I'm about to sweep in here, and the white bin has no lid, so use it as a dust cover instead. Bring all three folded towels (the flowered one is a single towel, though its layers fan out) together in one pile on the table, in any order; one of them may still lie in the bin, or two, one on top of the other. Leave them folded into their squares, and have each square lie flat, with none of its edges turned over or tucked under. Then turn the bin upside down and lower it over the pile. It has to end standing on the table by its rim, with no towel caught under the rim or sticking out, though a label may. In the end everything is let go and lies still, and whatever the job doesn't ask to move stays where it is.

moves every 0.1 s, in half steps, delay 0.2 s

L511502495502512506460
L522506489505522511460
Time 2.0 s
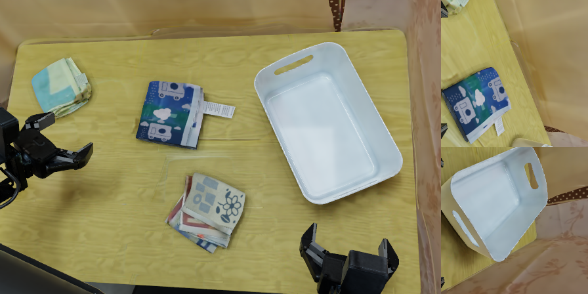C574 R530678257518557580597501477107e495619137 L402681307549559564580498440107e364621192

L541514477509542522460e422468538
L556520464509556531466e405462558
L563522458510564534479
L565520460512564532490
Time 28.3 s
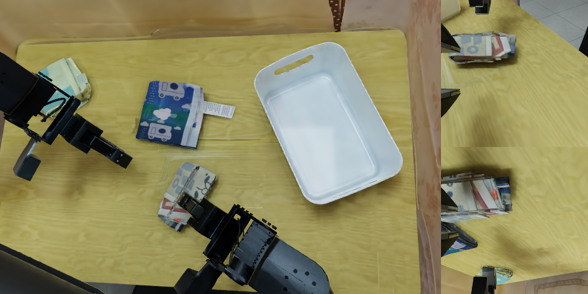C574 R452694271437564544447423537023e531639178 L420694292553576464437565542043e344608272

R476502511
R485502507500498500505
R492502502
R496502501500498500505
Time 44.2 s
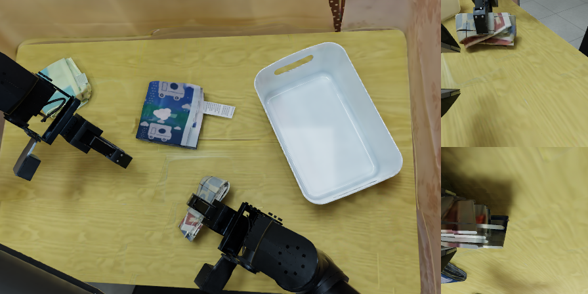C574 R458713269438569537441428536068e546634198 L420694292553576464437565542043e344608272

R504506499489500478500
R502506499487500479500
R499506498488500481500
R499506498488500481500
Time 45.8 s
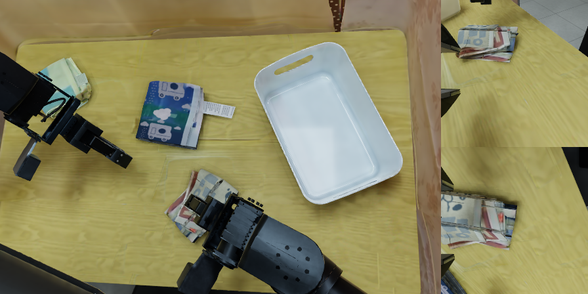C574 R466696264462590523423456546072e550631198 L420694292553576464437565542043e344608272

hold
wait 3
R507496496501510504500
R515492495502520508500
R530484489503538516500
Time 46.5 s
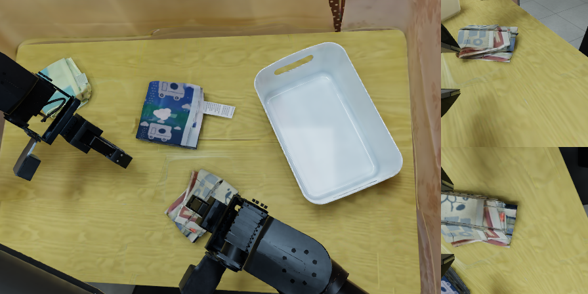C574 R466695264462589524424455547072e552629196 L420694292553576464437565542043e344608272

R542476485505554524500
R549478475504560526500
R548480471502560529500
R546480472502560529500 L509502495502500501500
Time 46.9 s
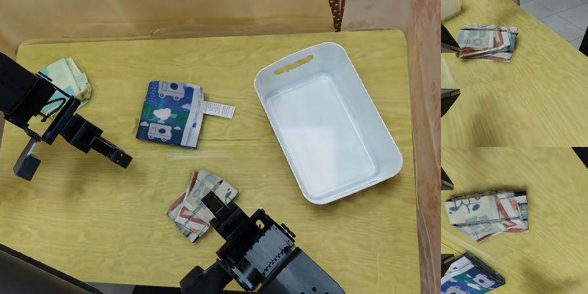C574 R473691264460582540449444565072e555626184 L420694292553576464437565542043e344608272

R546480474502560529500 L516504491503502503500
R544480474501558531500 L534506481504502505500
R547480475500558529500 L547508477507502508500
R550480479501556531500 L555508473507504508500
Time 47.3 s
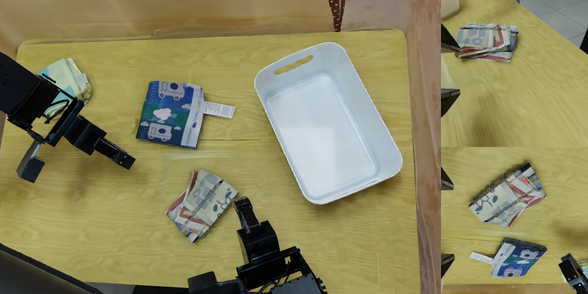C574 R485685261467571563502434575072e555619166 L423695290551579466434561544044e346610272

R550480479502556533500 L555508475507504508500
R558482485502556533500e480472439 L557506474507504508500
R556482483502556535500e473472437 L557506474507504508500
R562482483500556535500 L557508474507502508500
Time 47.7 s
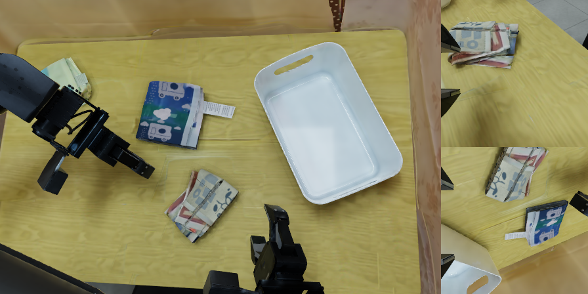C574 R495680259478563574542437566072e553614156 L432697286544584469431554548044e350616271

R561484486501554537500 L555508475507502508500
R566484491503554537500 L542506479504504505500
R567486486501556539500 L529502485503502503500
R569486487501556539500 L513502494
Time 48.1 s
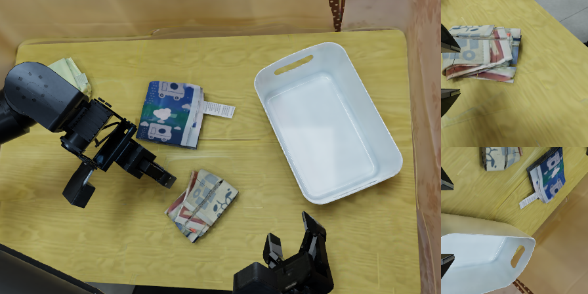C574 R507676257493558581579454540072e547609145 L443699281538588473429547552044e356623271

R569486487503554539500 L507500496
R570484489505554538500
R572488489503554539500
R556490492502542529500
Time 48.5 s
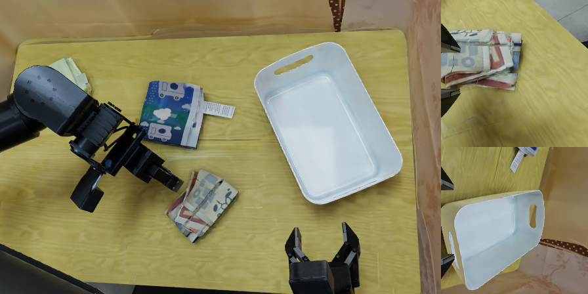C574 R521673255509556582599485499072e533607134 L446699280537589473428545553044e358624271

R539490497503528518500e444510488
R518496499500514508500
R508498500
hold
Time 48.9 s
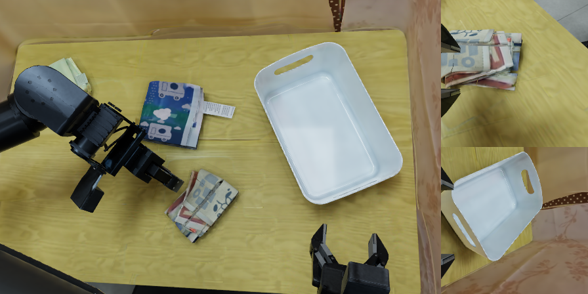C574 R529671254517558580598500479072e522608131 L445699280536589473428545553044e359624271

hold
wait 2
L501508498
L501518496
L503536491
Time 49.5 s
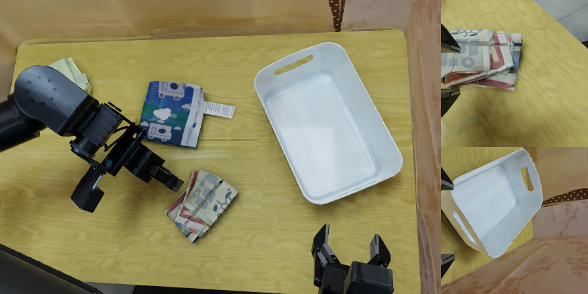C574 R529671254518558580597501477072e521608131 L446700280537589474428545553044e359625271

L504552486
L505556482
L503554482
L502538487
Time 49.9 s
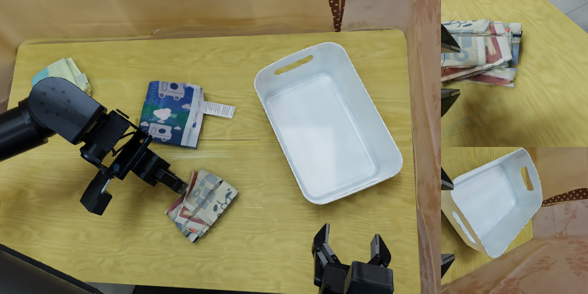C574 R529671254518558580597501477072e521608131 L447709279537589474428545553044e361627270

L500526492
L499514498
L499504498
hold
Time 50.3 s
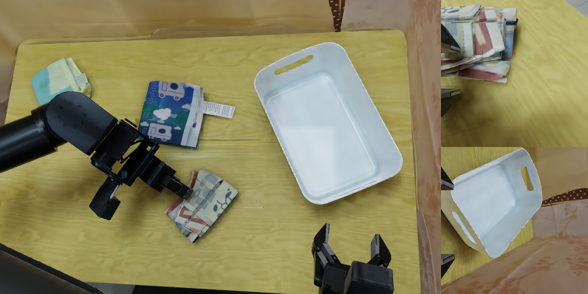C574 R529671254518558580597501477072e521608131 L447715277536589473428545553044e363629268

hold
hold
hold
hold
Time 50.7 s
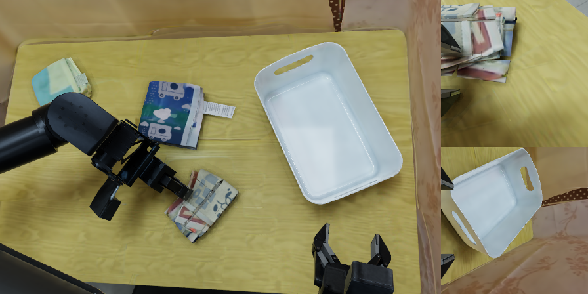C574 R529671254518558580597501477072e521608131 L447715277536589473428545553044e364629268

L500500500500500500460
L500500500500500500460
L498500501500500500469
L498502501500500500488
L498502501498500501491
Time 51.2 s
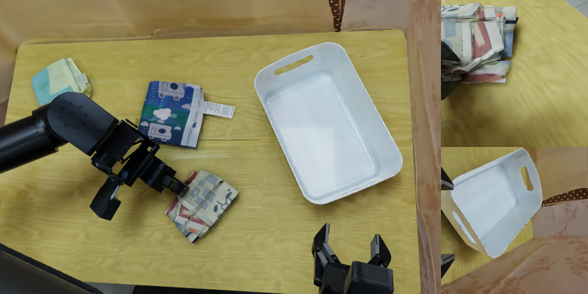C574 R529671254518558580597501477072e521608131 L447715277537589473428545553010e364629268

L498502501498500501491
L500500500500500500491
hold
hold
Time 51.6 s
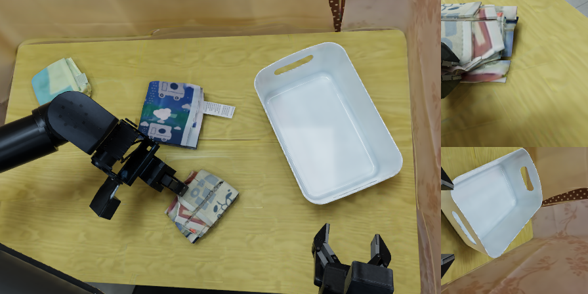C574 R529671254518558580597501477072e521608131 L447715278537589473428545553010e364629269

hold
hold
L498492501494500493491
L498484501490500486491
L494468508482500476491
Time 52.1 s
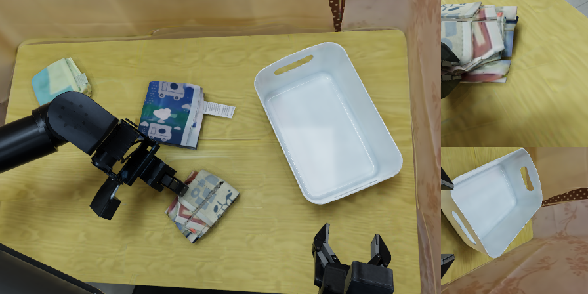C574 R529671254518558580597501477072e521608131 L447714277538588472429547552010e363629269

L495454510475500466491
L492472515488500481491
L495494510
L502498501
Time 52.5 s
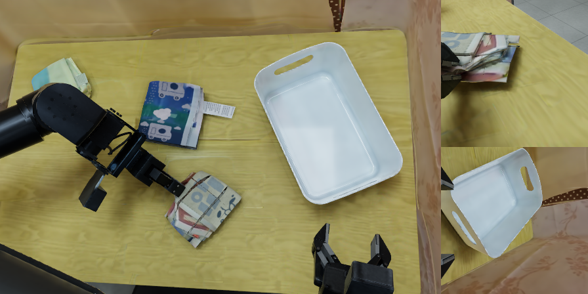C574 R529671254518558580597501477072e521608131 L447708277553575460439566545009e360626271

L501498502
L501498502
L501498502
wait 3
L502490501493500492491
L504482501489500484491
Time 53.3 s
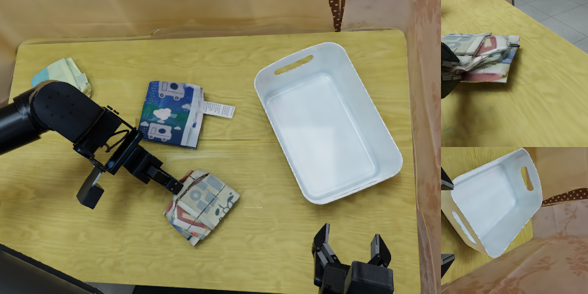C574 R529671254518558580597501477072e521608131 L446708277553575460440566545009e359625271

L502472499479500473491
L505460494469500461491
L501458498469498459491
L503456497468498457491
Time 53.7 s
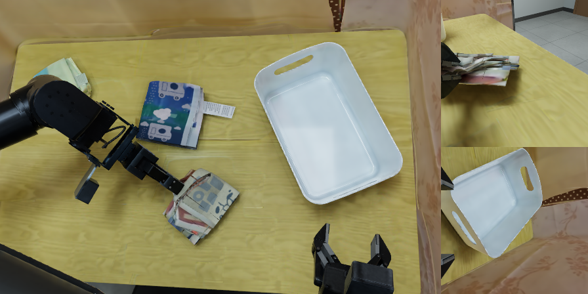C574 R529671254518558580597501477072e521608131 L448701277565558451454581535009e359624272

L503450495467500460491
L507442494469500461491
L509428495472500462491
L506420492473500466491
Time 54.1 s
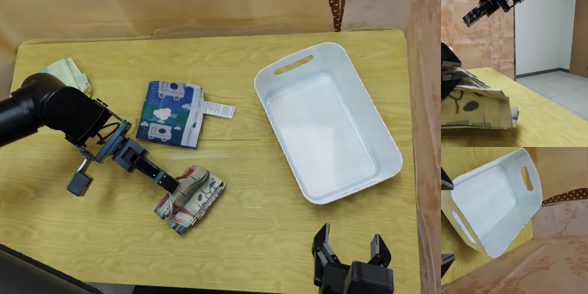C574 R529671254518558580597501477072e521608131 L449690276579521442483598513009e360624274

L507438494482500476491
L503458495489500484491
L501480498493500492491
L499496498
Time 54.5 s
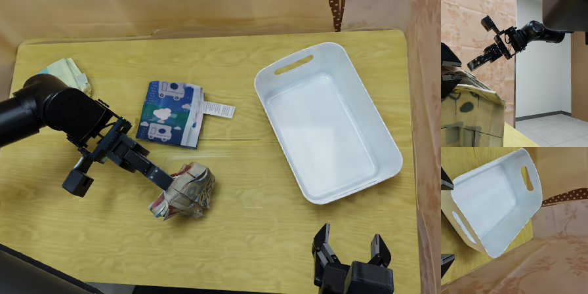C574 R529671254518558580597501477072e521608131 L451675275580494441505600497009e361624274

L501502498
hold
hold
hold
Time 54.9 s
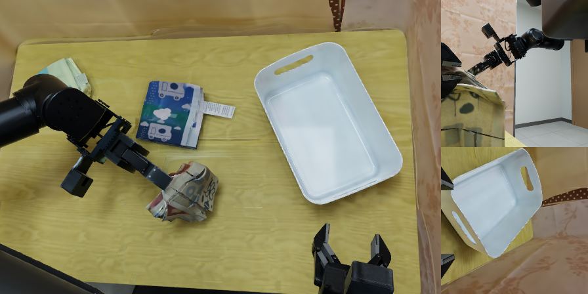C574 R529671254518558580597501477072e521608131 L450674275580491441507600495009e361624274

hold
hold
hold
hold
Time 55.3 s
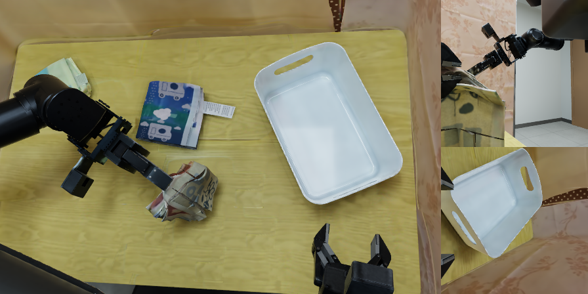C574 R529671254518558580597501477072e521608131 L451674275580491441507600495009e361624274

hold
hold
hold
hold
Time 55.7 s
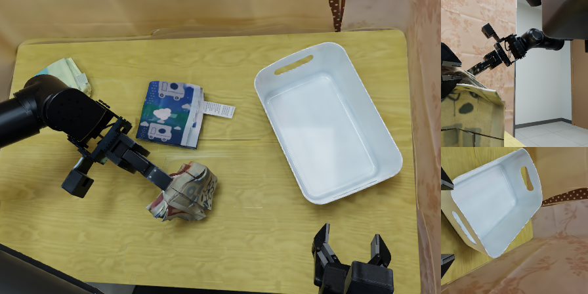C574 R529671254518558580597501477072e521608131 L451674275580491441507600495009e361624274

hold
L507492517500496500491
L514484533500490500491
L530468566502482499491
L539456588503474497491
L543456602503472497491
L541466602502472499491
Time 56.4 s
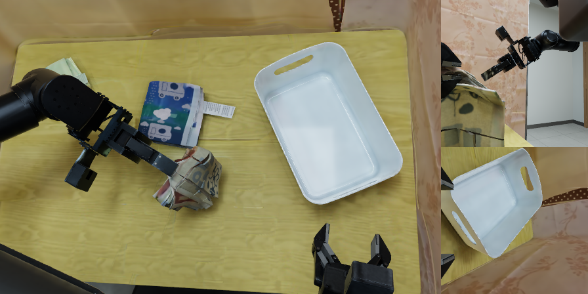C574 R529671254518558580597501477072e521608131 L455670283586491449508600495009e362624275

L540484605502472499491
L536502604500472500491
L529512589500476500491
L523514577500480500491
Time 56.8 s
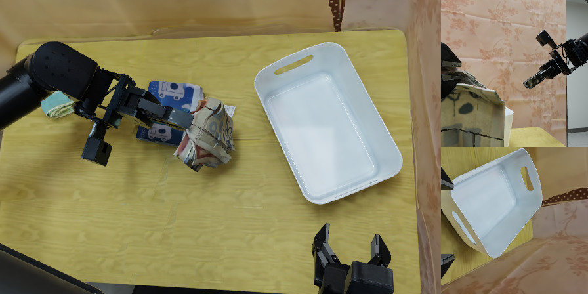C574 R529671254518558580597501477072e521608131 L464666306595491470508600497009e368625278

L504528553500488500491
L489540533502494499491
L468546520501498504491
L454540514500500508491
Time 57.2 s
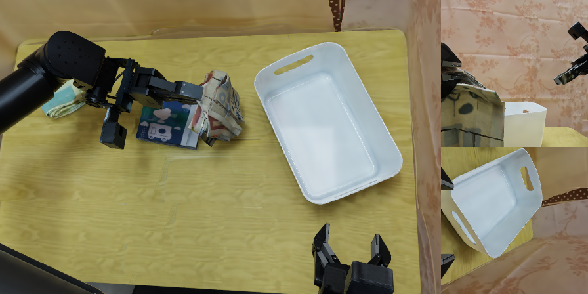C574 R529671254518558580597501477072e521608131 L466671317597491479509600498009e374626281

L434530518503498518491
L421524522507498523491
L413522522507500529491
L416526519507500536491
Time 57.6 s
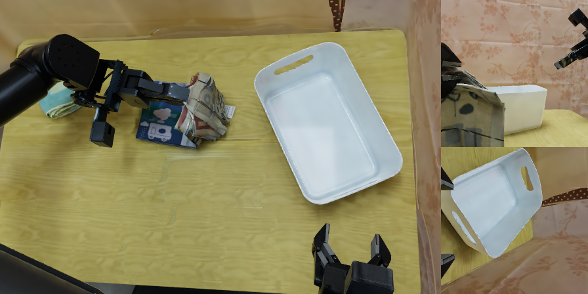C574 R529671254518558580597501477072e521608131 L456679320598500479500600500009e373624283

L422532517510500539491
L427542516510500541491
L437552513509500543491
L443556513509500543491
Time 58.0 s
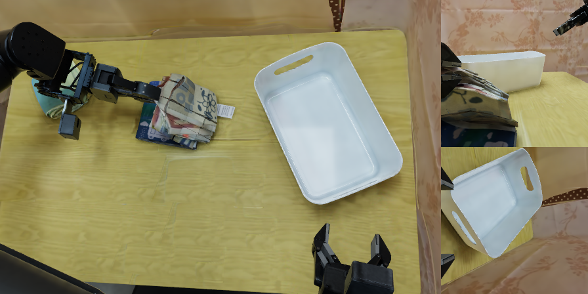C574 R529671254518558580597501477072e521608131 L439686324594528480473596506009e363619283

L451554511508500539491
L457554509509500537491
L467550508508500533491
L473546506507500529491
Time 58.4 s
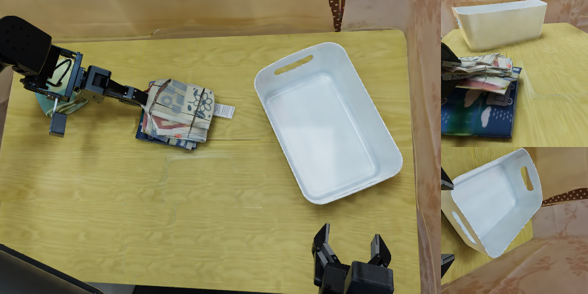C574 R529671254518558580597501477072e521608131 L428699326580557483444582511009e360616283

L483534505504500520491
L489522503502500512491
L493512504502500508491
L496504501
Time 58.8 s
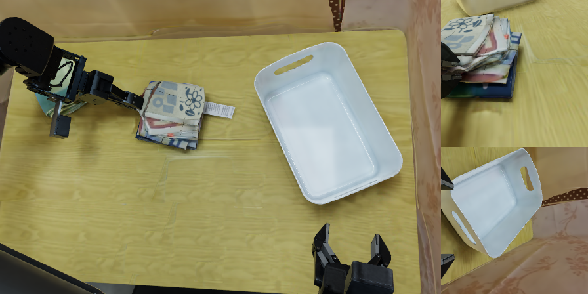C574 R529671254518558580597501477072e521608131 L423707327569571486430570514009e361617282

hold
hold
hold
hold
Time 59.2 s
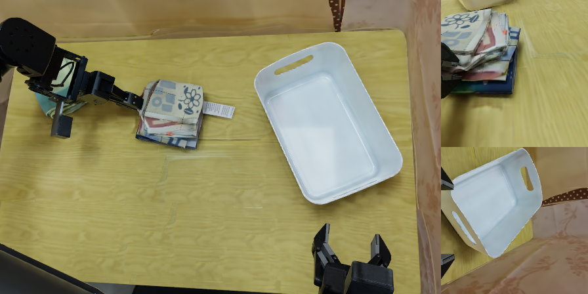C574 R529671254518558580597501477072e521608131 L422708327567573486428568515009e361617282

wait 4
L498496501500500500526
L496492501500500500526
L496482501499500498520
L496472501499500498505
L487448504
L479428506
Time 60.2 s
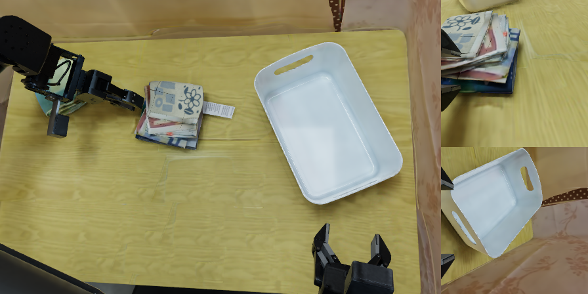C574 R529671254518558580597501477072e521608131 L421706327567573486428568515034e359616282

L480440508
L487460504
L496480499
L500492500
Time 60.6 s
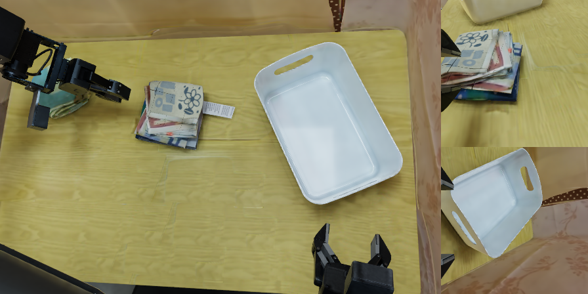C574 R529671254518558580597501477072e521608131 L417695328567573486428568515034e353611281

hold
hold
hold
hold
